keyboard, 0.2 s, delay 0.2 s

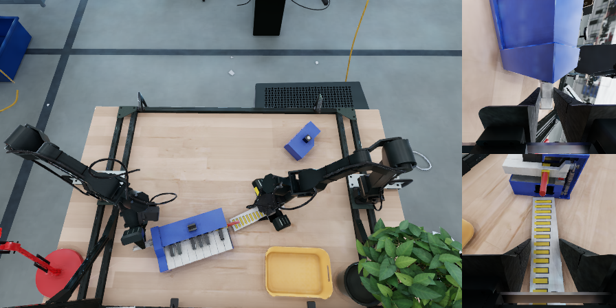R 81 990 227, -58 77 -27, -42 0 91, 46. L -308 963 117, 23 63 -74, 19 -77 -61, 20. Camera 1013, -1 91 42, 100 2 0

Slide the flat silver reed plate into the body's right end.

R> a2 f1 s2 x11 L> x13
